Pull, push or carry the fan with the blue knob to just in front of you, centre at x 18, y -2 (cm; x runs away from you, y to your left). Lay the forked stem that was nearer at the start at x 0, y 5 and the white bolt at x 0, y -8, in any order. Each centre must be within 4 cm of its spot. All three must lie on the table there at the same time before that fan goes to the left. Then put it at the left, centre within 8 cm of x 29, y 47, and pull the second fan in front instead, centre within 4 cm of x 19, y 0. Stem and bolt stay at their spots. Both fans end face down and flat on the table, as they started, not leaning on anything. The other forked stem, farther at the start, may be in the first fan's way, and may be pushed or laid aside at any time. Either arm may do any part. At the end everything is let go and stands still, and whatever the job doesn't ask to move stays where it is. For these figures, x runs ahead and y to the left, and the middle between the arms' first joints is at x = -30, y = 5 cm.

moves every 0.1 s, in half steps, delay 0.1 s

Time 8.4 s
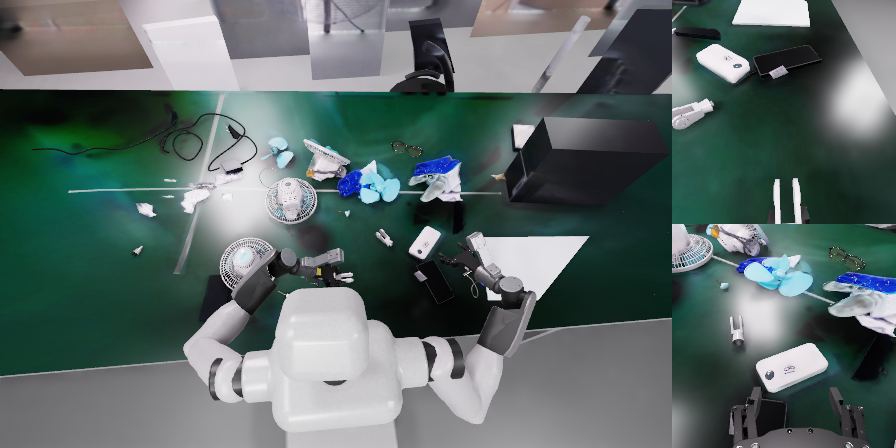C563 R590780369460557572587499549070e584766252 L499803349570571507509501400024e400761281

L447510460
L439522453
L455538463
L474548477
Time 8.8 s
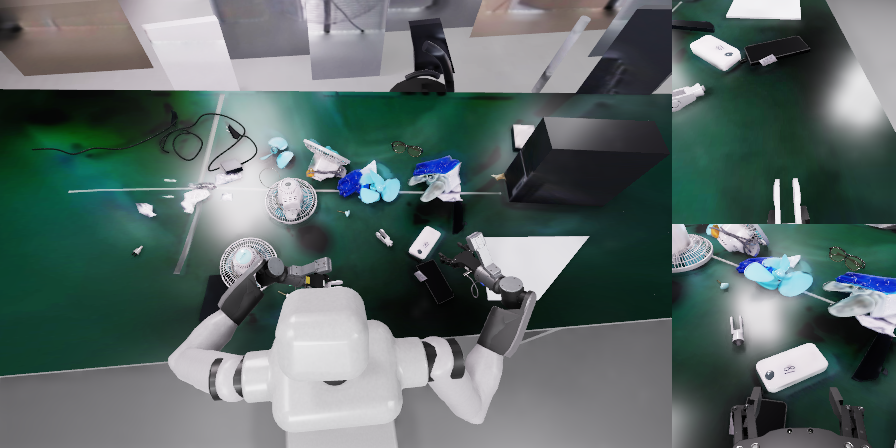C563 R590780369460557572587499549070e584766252 L490806343570571507508501400024e394758274

L489546490
L493544494
L497524497
L500508496
